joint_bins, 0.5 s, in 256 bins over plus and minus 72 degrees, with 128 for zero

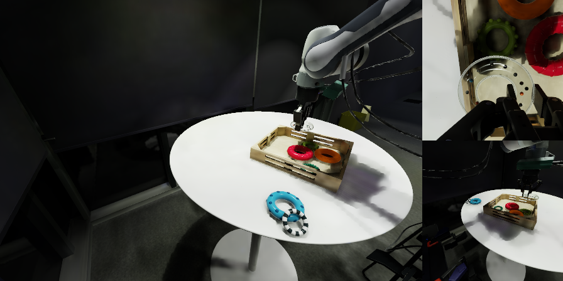R joints -6 30 0 -100 -2 130 -19, 667 -76 98, 2 0 -100, -26 97 -1, 27. Camera 279 552 403, 77 -42 -48, -49 -87 -4

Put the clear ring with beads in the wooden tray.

131 136 129 132 127 133 132 0
